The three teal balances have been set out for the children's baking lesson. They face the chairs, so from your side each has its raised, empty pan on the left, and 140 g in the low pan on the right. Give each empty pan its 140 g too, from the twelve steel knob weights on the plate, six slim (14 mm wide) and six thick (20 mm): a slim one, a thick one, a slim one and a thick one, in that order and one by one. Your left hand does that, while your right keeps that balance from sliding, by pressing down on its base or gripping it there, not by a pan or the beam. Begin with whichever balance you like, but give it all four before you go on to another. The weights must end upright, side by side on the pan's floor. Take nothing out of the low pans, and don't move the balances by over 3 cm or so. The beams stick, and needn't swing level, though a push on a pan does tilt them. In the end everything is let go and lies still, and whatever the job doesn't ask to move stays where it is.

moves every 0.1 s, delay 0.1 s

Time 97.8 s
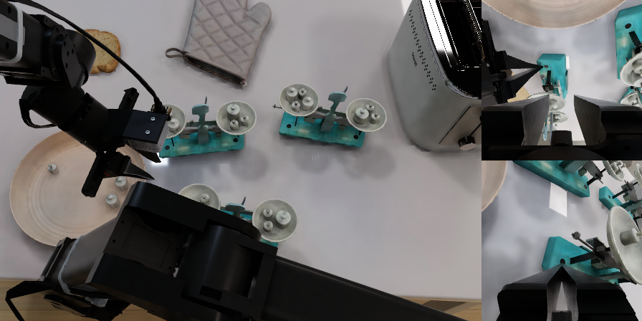C562 R480673316550555567575434498000 L466649330555582486523501597028

R502510495497503502500 L445525518500503500500
R502510495497503502500 L461530512500503500500
R502509495497503502500 L474532507499503500500
R502509495497502502500 L490526502
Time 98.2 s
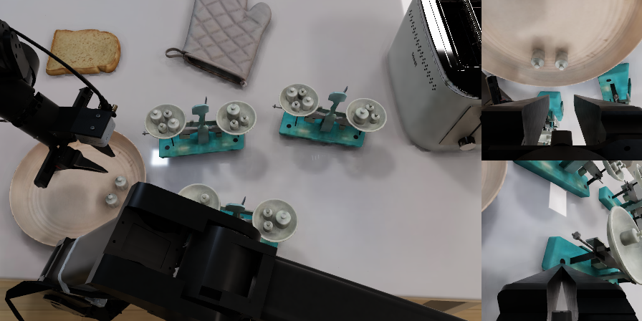C562 R480673316550554567575434498000 L447659337556582486524501597028

R502509495497502502500 L497519499
R502510495497503502500 L500509499
R502510495497503502500 L500503500
R502509495496502502500
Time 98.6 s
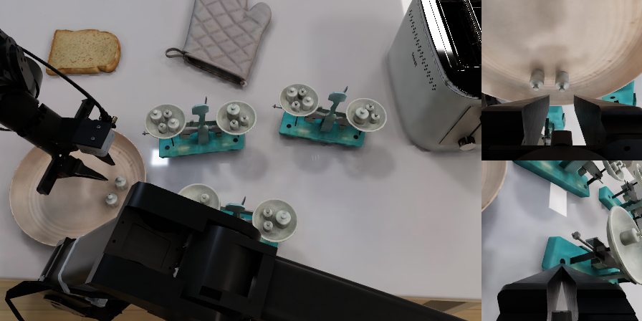C562 R480673316550554567575434498000 L446666337556582485525501597028

R502509495496502502500
R502510495497503502500
R502510495497503502500
R502509495497503502500
